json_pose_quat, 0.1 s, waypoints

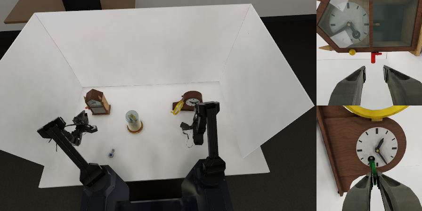R 393 -302 100, 99 -13 2, -2 1 100, 4. L 429 455 101, 99 -10 -2, -2 0 -100, 29. Camera -163 -31 1092, 53 -1 -85, -6 -100 -2
{"right": {"position": [0.393, -0.302, 0.100], "rotation": [0.539, 0.526, 0.463, 0.468], "gripper": 0.004}, "left": {"position": [0.429, 0.455, 0.101], "rotation": [0.469, -0.478, 0.530, -0.520], "gripper": 0.029}}

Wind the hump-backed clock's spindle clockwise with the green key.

{"right": {"position": [0.398, -0.303, 0.100], "rotation": [0.540, 0.524, 0.462, 0.468], "gripper": 0.000}, "left": {"position": [0.429, 0.454, 0.101], "rotation": [0.469, -0.479, 0.529, -0.521]}}
